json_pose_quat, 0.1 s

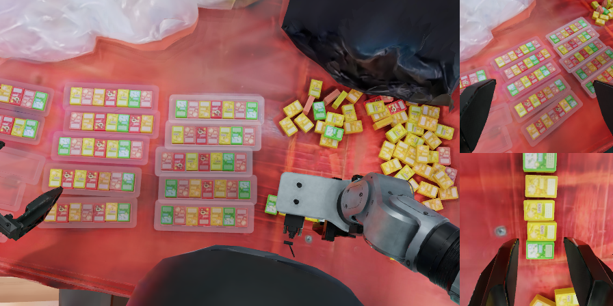R 227 -66 26, -2 24 -97, 100 7 0, 35. L 152 276 180, 74 -32 -59, -35 -93 5, 82. Camera 103 27 799, 21 6 -98, 29 -96 0
{"right": {"position": [0.227, -0.066, 0.026], "rotation": [0.088, -0.678, -0.725, -0.083], "gripper": 0.035}, "left": {"position": [0.152, 0.276, 0.180], "rotation": [0.105, 0.880, -0.149, 0.439], "gripper": 0.082}}

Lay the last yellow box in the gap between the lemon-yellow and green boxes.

{"right": {"position": [0.224, -0.087, 0.054], "rotation": [0.093, -0.680, -0.723, -0.083], "gripper": 0.036}, "left": {"rotation": [0.105, 0.880, -0.150, 0.439]}}
